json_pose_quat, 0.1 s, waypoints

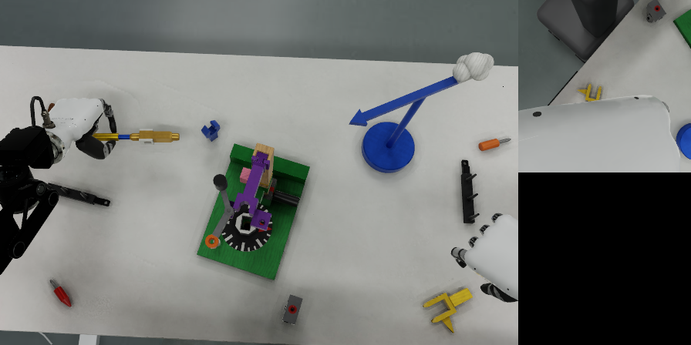R 292 -276 223, -21 19 -96, 75 66 -3, 32, tips -42 128 184, -42 178 195, -48 131 147, -67 136 137, -87 143 129. L 525 287 58, 4 -45 -89, 100 7 1, 14, tips 18 115 195, 17 167 199, 28 130 154, 49 134 148, 71 139 144. Camera 195 9 956, 30 2 -96, 6 -100 0
{"right": {"position": [0.292, -0.276, 0.223], "rotation": [0.137, -0.407, -0.902, -0.045], "gripper": 0.032, "thumb": [-0.042, 0.128, 0.184], "index": [-0.042, 0.178, 0.195], "middle": [-0.048, 0.131, 0.147], "ring": [-0.067, 0.136, 0.137], "little": [-0.087, 0.143, 0.129]}, "left": {"position": [0.525, 0.287, 0.058], "rotation": [0.171, 0.665, 0.710, -0.155], "gripper": 0.014, "thumb": [0.018, 0.115, 0.195], "index": [0.017, 0.167, 0.199], "middle": [0.028, 0.130, 0.154], "ring": [0.049, 0.134, 0.148], "little": [0.071, 0.139, 0.144]}}

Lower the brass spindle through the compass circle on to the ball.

{"right": {"position": [0.298, -0.263, 0.218], "rotation": [0.187, -0.435, -0.878, -0.074], "gripper": 0.040}, "left": {"position": [0.537, 0.229, 0.117], "rotation": [0.179, 0.687, 0.687, -0.156], "gripper": 0.000}}
